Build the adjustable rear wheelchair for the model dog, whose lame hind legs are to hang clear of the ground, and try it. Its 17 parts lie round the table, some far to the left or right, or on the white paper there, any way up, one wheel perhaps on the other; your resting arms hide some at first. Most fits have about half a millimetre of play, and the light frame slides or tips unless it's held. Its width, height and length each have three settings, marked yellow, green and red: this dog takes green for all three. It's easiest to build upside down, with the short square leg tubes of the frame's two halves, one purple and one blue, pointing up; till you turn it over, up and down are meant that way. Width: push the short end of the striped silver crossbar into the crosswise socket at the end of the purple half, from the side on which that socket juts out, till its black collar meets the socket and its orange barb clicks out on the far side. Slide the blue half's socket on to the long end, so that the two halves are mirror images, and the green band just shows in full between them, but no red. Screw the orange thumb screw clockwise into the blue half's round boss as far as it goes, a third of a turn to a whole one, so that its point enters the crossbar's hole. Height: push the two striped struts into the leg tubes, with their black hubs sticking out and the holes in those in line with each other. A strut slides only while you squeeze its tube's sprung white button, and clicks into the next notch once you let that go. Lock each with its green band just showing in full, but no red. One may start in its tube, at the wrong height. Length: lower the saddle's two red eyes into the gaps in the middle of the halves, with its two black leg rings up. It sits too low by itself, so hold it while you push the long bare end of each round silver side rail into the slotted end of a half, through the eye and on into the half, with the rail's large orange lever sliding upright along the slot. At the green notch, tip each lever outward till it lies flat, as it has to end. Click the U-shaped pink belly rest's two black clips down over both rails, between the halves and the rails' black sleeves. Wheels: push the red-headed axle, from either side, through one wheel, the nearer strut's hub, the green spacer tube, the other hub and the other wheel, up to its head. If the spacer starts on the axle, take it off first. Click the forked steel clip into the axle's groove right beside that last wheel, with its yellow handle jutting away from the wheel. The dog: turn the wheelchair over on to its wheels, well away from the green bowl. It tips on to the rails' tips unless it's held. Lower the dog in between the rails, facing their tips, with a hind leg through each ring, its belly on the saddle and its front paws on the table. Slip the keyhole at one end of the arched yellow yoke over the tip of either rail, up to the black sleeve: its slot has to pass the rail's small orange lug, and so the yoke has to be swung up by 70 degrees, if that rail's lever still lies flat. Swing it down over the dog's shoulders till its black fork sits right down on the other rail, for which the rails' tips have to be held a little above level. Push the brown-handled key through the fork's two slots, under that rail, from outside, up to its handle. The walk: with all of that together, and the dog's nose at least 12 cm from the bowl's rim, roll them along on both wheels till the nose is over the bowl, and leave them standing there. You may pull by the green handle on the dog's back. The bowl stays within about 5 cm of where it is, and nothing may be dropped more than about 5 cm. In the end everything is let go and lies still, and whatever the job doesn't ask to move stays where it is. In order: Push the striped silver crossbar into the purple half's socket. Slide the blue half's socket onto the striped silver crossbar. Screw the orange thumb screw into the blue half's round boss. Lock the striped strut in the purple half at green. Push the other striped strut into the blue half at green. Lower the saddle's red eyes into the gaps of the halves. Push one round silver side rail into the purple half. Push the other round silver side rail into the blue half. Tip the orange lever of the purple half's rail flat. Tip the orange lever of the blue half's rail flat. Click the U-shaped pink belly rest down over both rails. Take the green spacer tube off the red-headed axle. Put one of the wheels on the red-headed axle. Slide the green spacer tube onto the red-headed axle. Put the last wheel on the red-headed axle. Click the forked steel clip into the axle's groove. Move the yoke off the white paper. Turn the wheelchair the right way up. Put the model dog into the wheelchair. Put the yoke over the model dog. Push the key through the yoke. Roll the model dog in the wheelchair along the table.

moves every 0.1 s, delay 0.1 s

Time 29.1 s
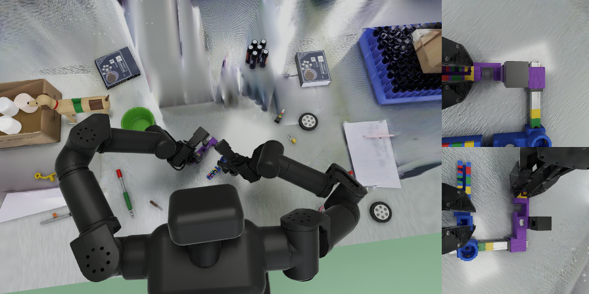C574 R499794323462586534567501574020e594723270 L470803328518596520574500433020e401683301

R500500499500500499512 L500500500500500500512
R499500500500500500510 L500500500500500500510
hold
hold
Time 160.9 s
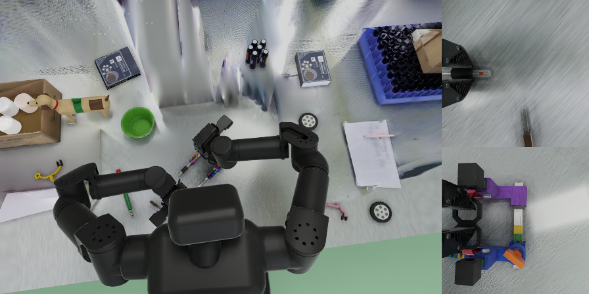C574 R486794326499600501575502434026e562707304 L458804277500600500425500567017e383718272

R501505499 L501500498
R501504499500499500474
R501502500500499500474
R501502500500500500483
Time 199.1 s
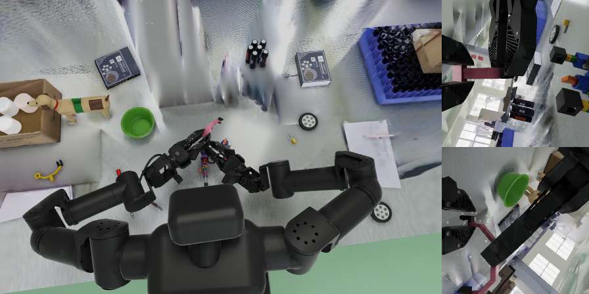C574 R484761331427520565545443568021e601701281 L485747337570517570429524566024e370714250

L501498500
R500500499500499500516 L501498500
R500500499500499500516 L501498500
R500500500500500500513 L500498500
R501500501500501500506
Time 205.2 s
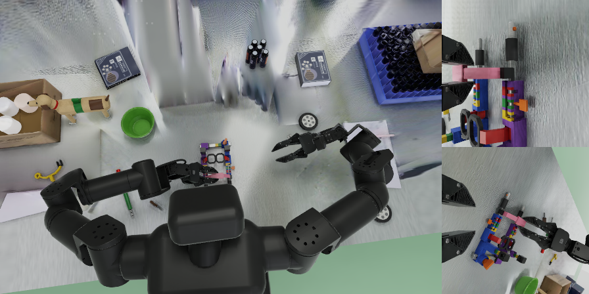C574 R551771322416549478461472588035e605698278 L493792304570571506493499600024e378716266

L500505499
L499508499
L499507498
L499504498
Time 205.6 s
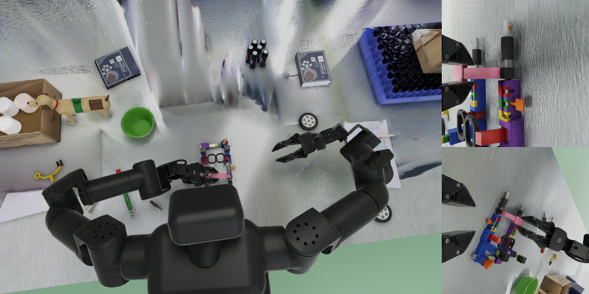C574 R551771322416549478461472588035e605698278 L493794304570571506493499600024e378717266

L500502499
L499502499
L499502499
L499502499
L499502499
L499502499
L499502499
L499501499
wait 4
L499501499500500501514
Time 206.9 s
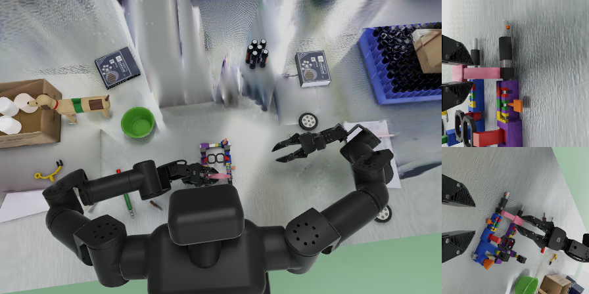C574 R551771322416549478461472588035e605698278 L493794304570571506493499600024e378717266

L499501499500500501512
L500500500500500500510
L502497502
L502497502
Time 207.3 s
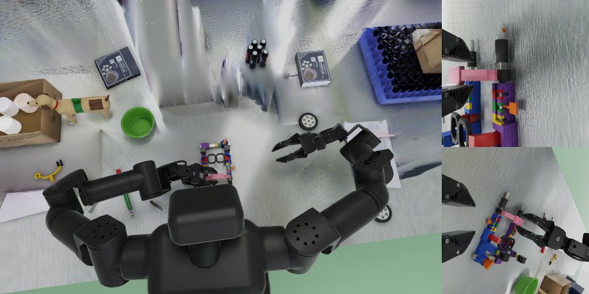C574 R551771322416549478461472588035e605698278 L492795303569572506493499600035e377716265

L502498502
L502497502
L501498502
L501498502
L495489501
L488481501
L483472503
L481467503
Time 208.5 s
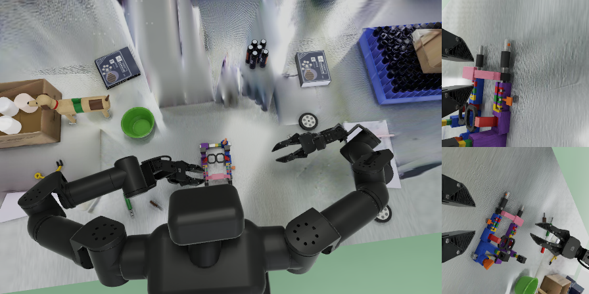C574 R551771322416549478461472588035e605698278 L475785303565576502480514597035e369706261

L445502515481479510500
L438502516479475511500
L432502516478473513500
L430502516478471514500
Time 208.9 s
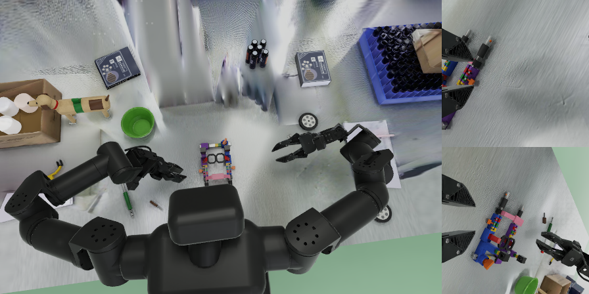C574 R551771322416549478461472588035e605698278 L450787305552585495446538575035e366701260

L431502515480470515500
L430504513481470516500
L431504511482469516500
L431504510483469517500
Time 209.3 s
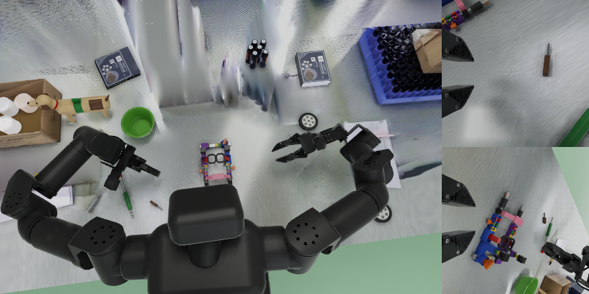C574 R551771322416549478461472588035e605698278 L422789308535593487413538530035e366698262

L432504508485470518500
L435503508487470518500
L444502507490474516500
L451502506492478514500
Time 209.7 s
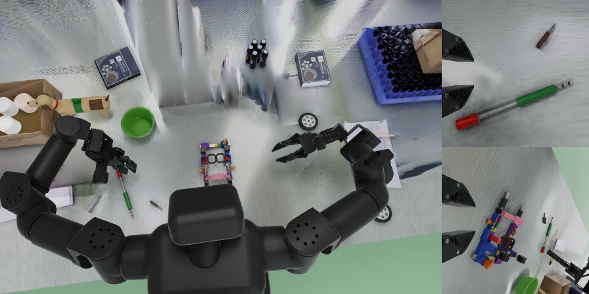C574 R551771322416549478461472588035e605698278 L396791309519596479402516485035e367696264

L460501507494481512500
L463501507496482512500
L480500506498490506500
L493499503500497502500
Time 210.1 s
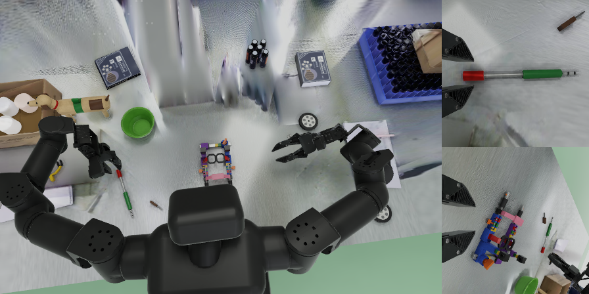C574 R551771322416549478461472588035e605698278 L382792311510596475407500462035e367695265

L501498503
L501498503
L500498503
L500499503
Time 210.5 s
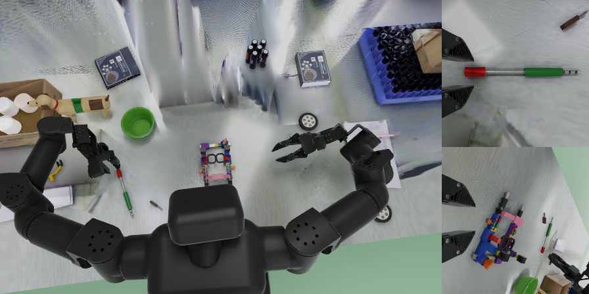C574 R551771322416549478461472588035e605698278 L382791311509596475407500462035e367695265

L500499503
L500499503
L500498503
L500498503
L501499502
L501499502
L501499502
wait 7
L502515499
L504529498501500500500
L503523495
L501518494
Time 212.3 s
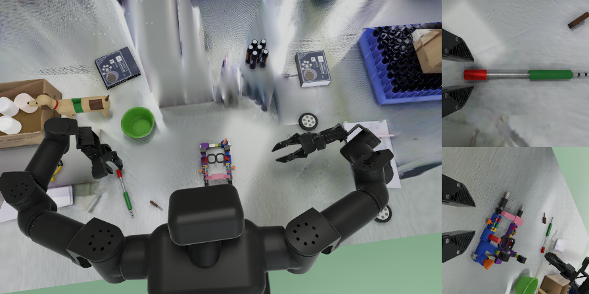C574 R551771322416549478461472588035e605698278 L383798311509597477407500463035e368697266

L501521495
L501517493
L500509495
L499504497500499500466
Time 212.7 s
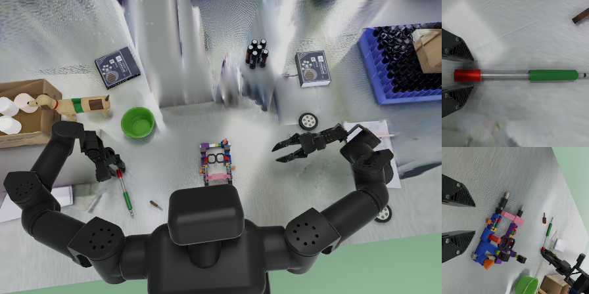C574 R551771322416549478461472588035e605698278 L384804310509597477407500463035e369699266

L500502498500499500466
L499501497499500500476
L499501498499500500484
L499501498500500500484
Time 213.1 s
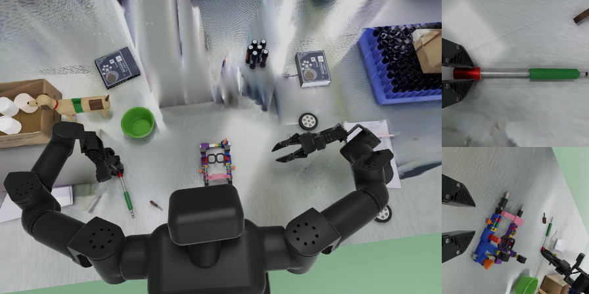C574 R551771322416549478461472588035e605698278 L384804310510597477408500462018e369699266

L500501498500500500484
L500501498
L499501498
L499491498
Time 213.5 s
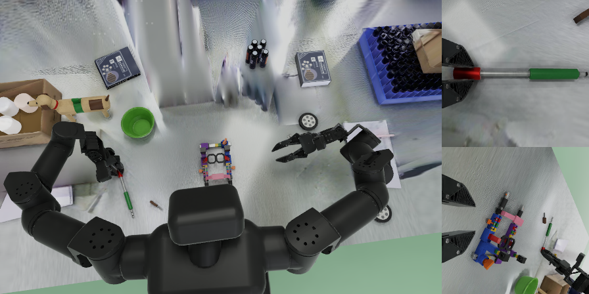C574 R551771322416549478461472588035e605698278 L384804310510597477407500462018e368699266

L499480498
L498471501
L498466502
L498479501
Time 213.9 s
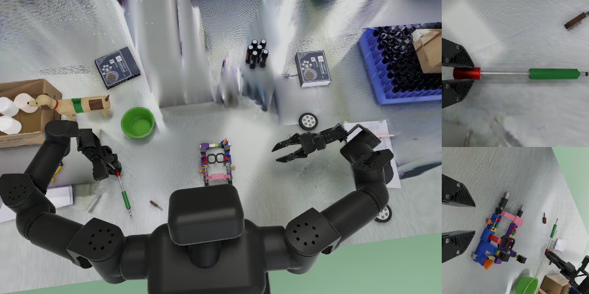C574 R551771322416549478461472588035e605698278 L384793311510597477408500462018e366696264

L498494500
hold
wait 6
L509484505500493500490
L518468509500486499490
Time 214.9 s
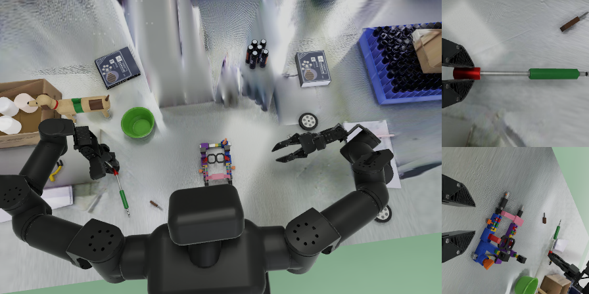C574 R551771322416549478461472588035e605698278 L386788311512597477411500455018e365693261

L531464518501482499490
L539468523501480500490
L550473529501480499490
L552476531500480499490
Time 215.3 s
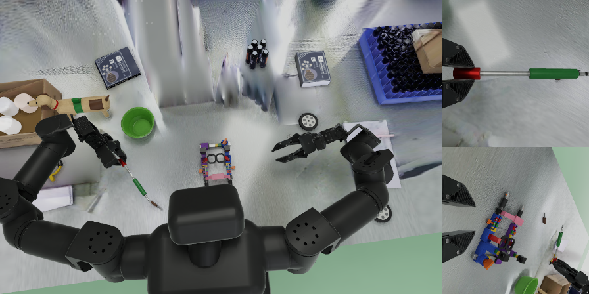C574 R551771322416549478461472588035e605698278 L399777320517597482426500433018e363690260

L556481532500481499490
L557484533500481500490
L558487533500481500490
L558489534500482499490e521518531
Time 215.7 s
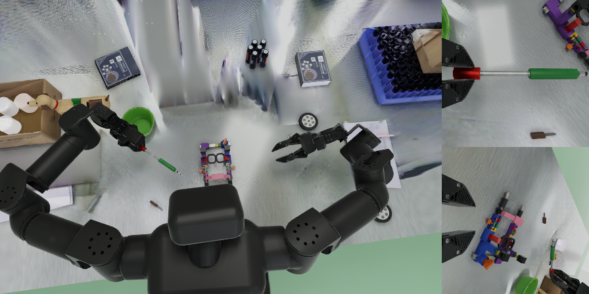C574 R551771322416549478461472588035e605698278 L421771334522597487450499413018e368693268

L558493534500481499490e527521533
L559498532500479499490
L555506529499477499490
L550512527499476499490
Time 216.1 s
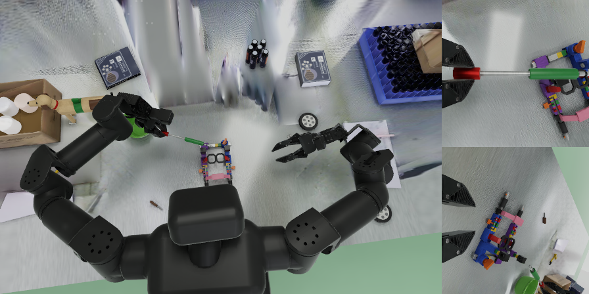C574 R551771322416549478461472588035e605698278 L444770348525597494480500402018e379700280

L536522522500477500490
L525530515500478500490
L512521506499487500490
L506508498498497499490
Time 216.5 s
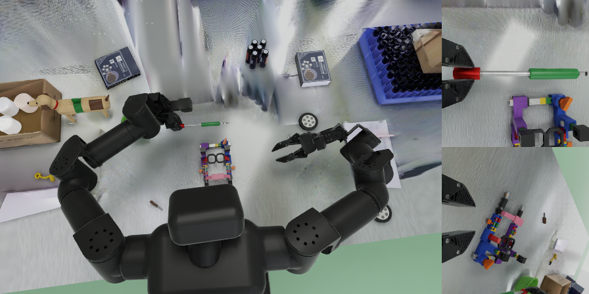C574 R551771322416549478461472588035e605698278 L455779355526597502508500400018e390706288

hold
hold
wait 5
R484487508499502495500
R467474515498504491500
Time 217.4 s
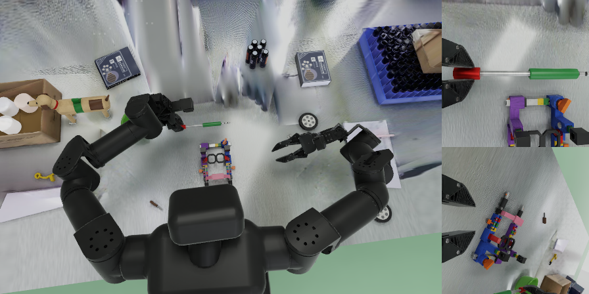C574 R547771324418553478461478590035e606692277 L455779355526597502509499400018e391707288

R454466527500506490500
R448475531499506488500
R444482531498506488500
R442486532499506488500
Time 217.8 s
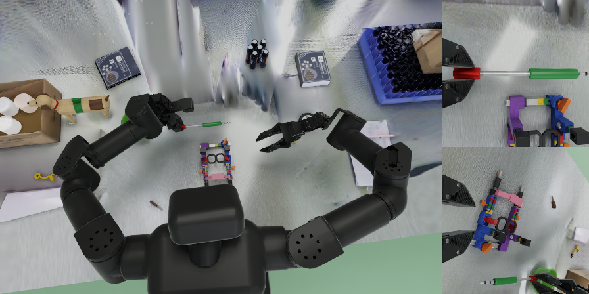C574 R529764335426565483468487594035e607682279 L455779355526597501509499400018e391707288

R441491532499506487500e479491530
R441494533499507487500e471494536
R440498532499508488500
R443504531499509487500
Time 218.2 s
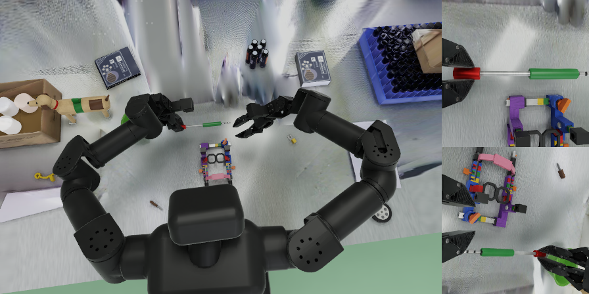C574 R507764348438578490478496598035e596678292 L455779355526597501509499400018e391707288

R452510529499510487500
R461517526499510487500
R479511514499506493500e471506517
R491502503e492506504
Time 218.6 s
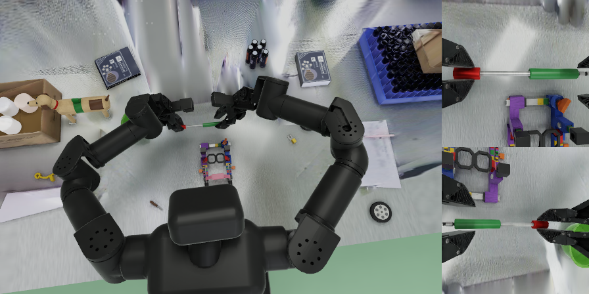C574 R491769358450587496491500600035e580677304 L455779355526597501509499400018e391707288

R502501501
R502501501
R502500501
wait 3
R496510500
R491520499500499501500
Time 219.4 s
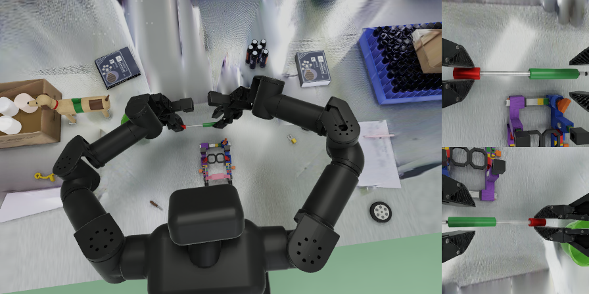C574 R491770359450587496492500600035e578679305 L455779355526597501509499400018e391707288

R488523497
R490521497
R492513498
R495507498
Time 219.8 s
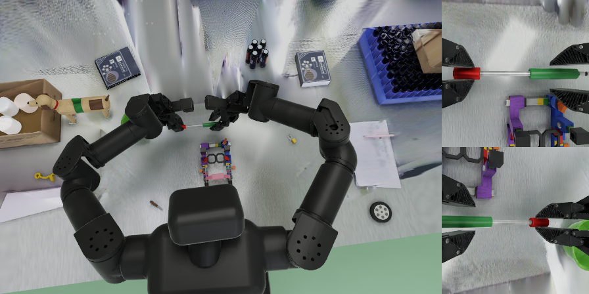C574 R487778358450586495490500600035e575683306 L455779355526597501509499400018e391707288

R498503500501500500465
R499501500501500500465
R499501499500500500475
R499501500500500500483
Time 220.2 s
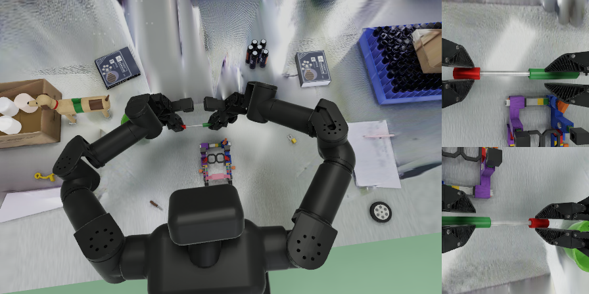C574 R486778358450586496491500600018e575683306 L455779355526597501509499400018e391707288

R499501500500500500483
R499500499500500500483
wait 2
R508500500 L492500500
R516500501 L483500499
R522501503 L477500499
R524501504 L476501499
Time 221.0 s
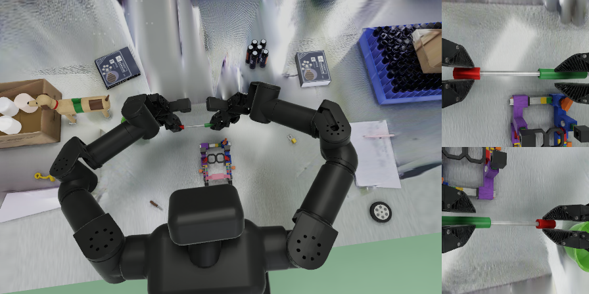C574 R491778358449586496491500600018e577683305 L450779354526596501508499400018e388706286

R514500502 L487500499
R512500501 L488500499
R513500501 L487500498
R514500502 L486500499
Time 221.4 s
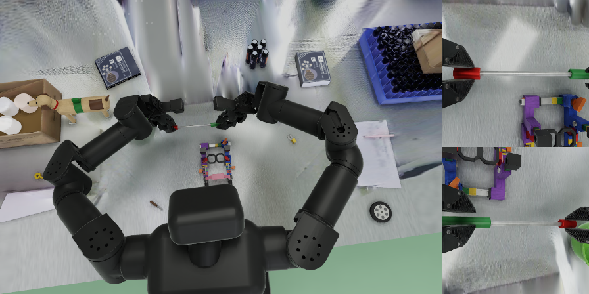C574 R497778358450586496491500600018e581683304 L444779354526596501509499400018e385706284

R508499501 L492500499
R506499501 L493500499
R507499501e505504497 L493500499
R508499501e505504496 L492500499
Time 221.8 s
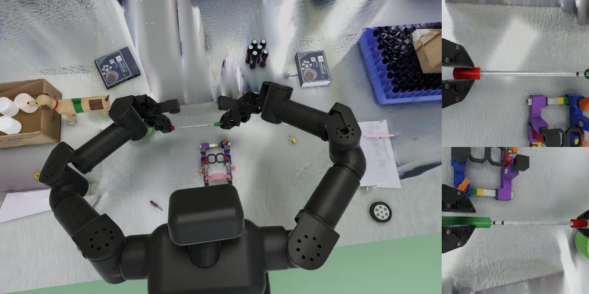C574 R500778359450586496490499600018e583683302 L441779354526596502509499400018e383705282

R507500501 L492500499
R506500500 L492500499
R506500501 L493500499
R504500500 L495501499
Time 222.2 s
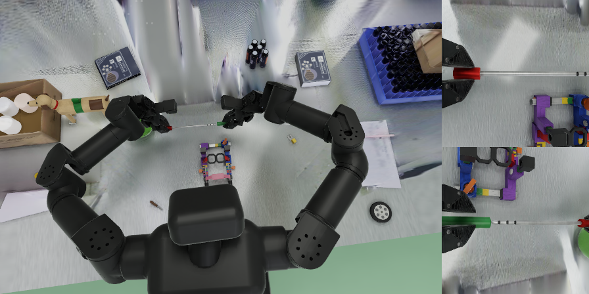C574 R502778359450586496491500600018e585683302 L439779353526596502509499400018e382705281

R502501500 L497501500
hold
hold
hold
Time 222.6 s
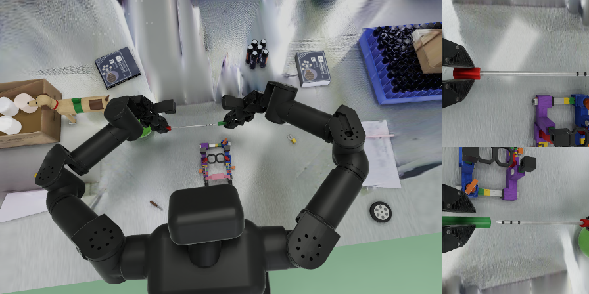C574 R503778359450586496491499600018e587683300 L438779353526596501509499400018e381705281

hold
R517505488
R533510477
R547515469
R550517465
R553518463
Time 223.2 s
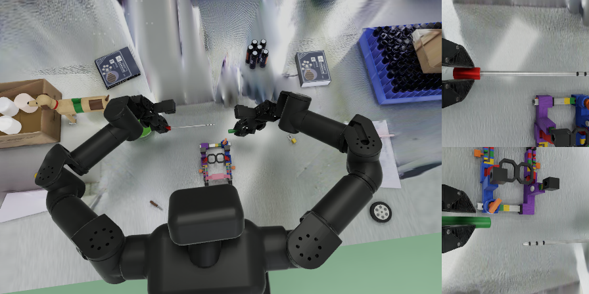C574 R519783348450586496490499599018e598683290 L438779353526597501509499400018e381705281

R553518463
R553518462e531506456
R553519461e527506455
R551518462
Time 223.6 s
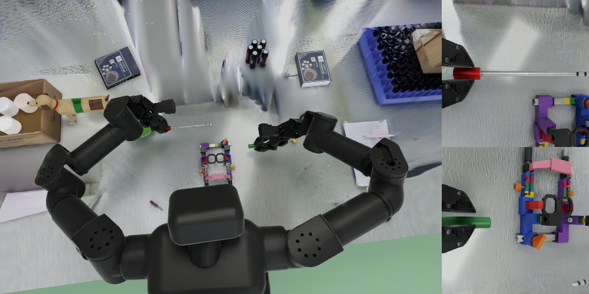C574 R541790333450586496490499599018e610684274 L438779353526597501509499400018e381705281

R551517463
R547516467
R543516470
R524515483
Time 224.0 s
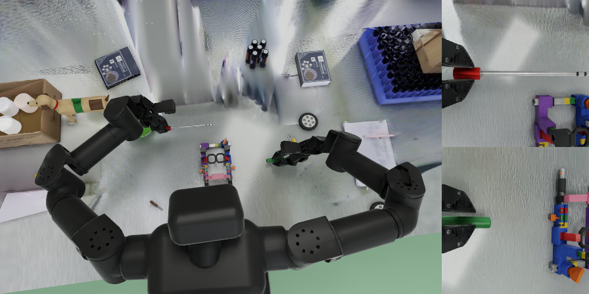C574 R560796320449586496490499599018e615685263 L438779353526597501509499400018e381705281

R509516495
R499514500
R498515500
R498509500
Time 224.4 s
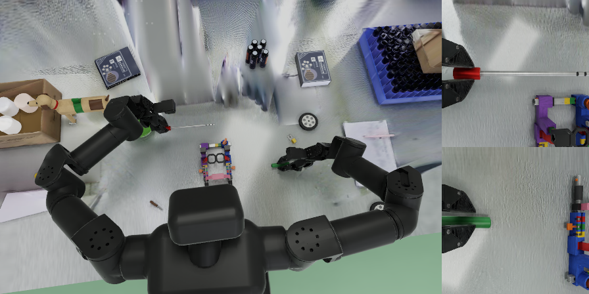C574 R562802318450586496491499600018e616686262 L438779353526597501509499400018e381705281

R499503500
hold
hold
R499501500500500500514
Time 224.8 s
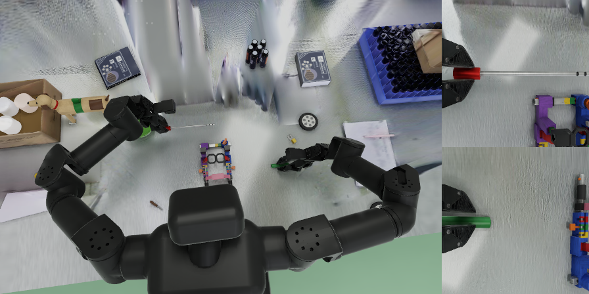C574 R562803318450586496490499600018e615686263 L438779353526597501509499400018e381705281

R499501500500500500512
R499500500500500500510
hold
hold
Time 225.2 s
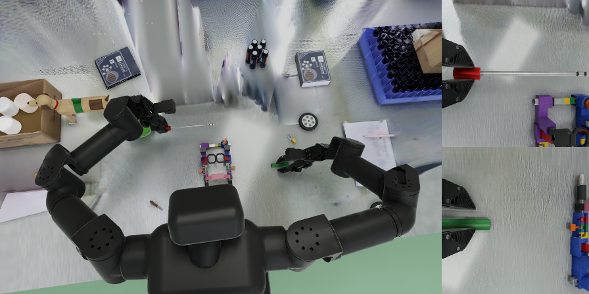C574 R562803318450586495490500600028e615686263 L438779353526597501509499400018e381705281

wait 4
R505490501
R510481502
R515471504
R515465504
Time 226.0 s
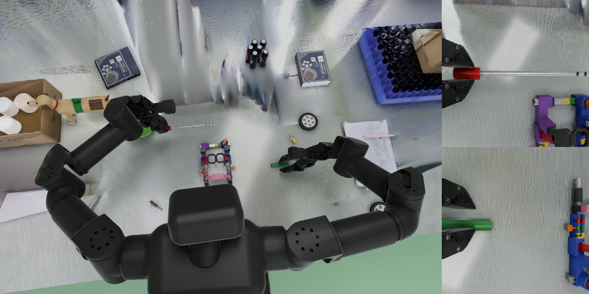C574 R566795318450586494490501600029e616684260 L438779353526597501509499400018e381705281

R516477521502500491540
R517491538503500483540
R518497552504499477540
R526502557503500471540
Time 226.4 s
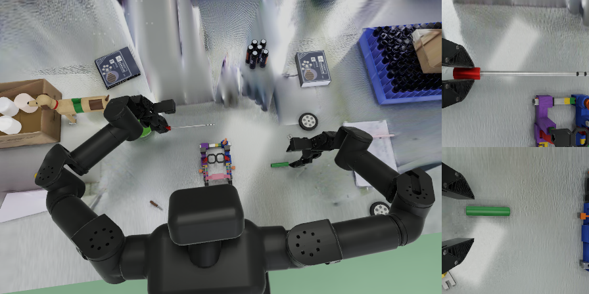C574 R575793330471596497491500600067e615683264 L438779353526597501509499400018e381705281

R529502560502500468537
R531502561502501467525e467513555
R532503560503501467513e460517554
R530506556503501469500
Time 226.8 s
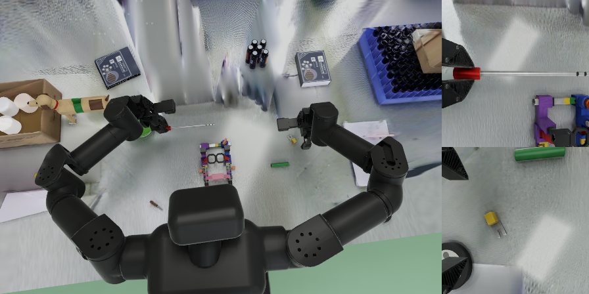C574 R590793355520598501494500600104e603686284 L438779353526597501509499400018e381705281

R528505547502501472500
R526503540502502476500
R515502521500501487500
R504502505499500496500
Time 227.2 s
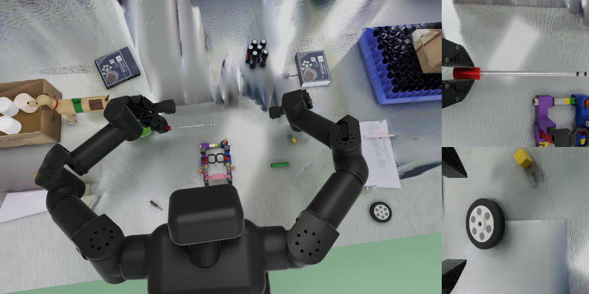C574 R599794372549587503495499600105e587691298 L438779353526597501509499400018e381705281

R502501499
R500502498
R500501498
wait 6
R505515499
R509530499
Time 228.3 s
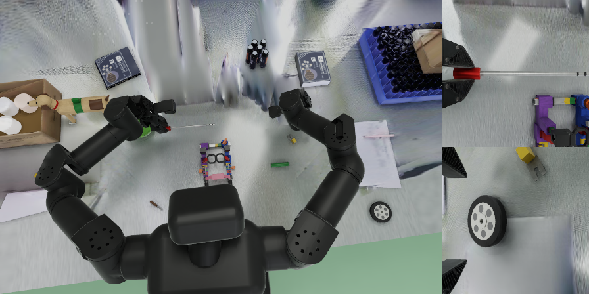C574 R600796372550587503495499600105e584693299 L438779353526597501509499400018e381705281

R506524497
R505518498
R508519502
R507515500
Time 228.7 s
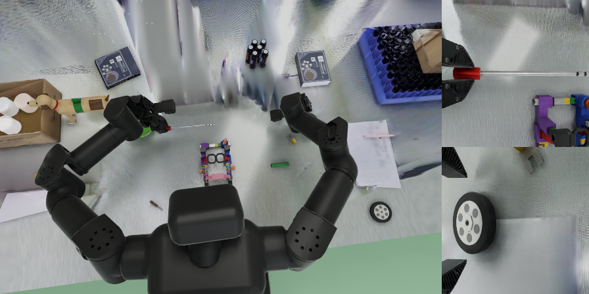C574 R604805371550587503495500600105e582698299 L438779353526597501509499400018e381705281

R503508499
R499503501500500501460
R498501501500500501460
R498500502500500501460
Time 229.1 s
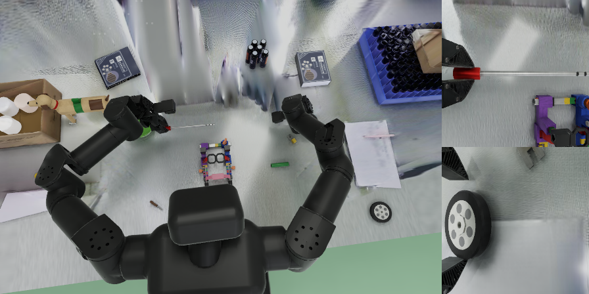C574 R605807371550587502495500600088e581700299 L438779353526597501509499400018e381705281

R498500501500500501460
R499499501500500500460
R499499501500500500460
hold
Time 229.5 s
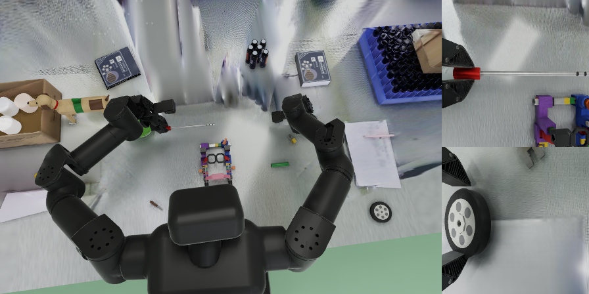C574 R605807371550587502495501600088e581699299 L438779353526597501509499400018e381705281

hold
R498489501
R497479501
R498469503
R498465503
R499477503
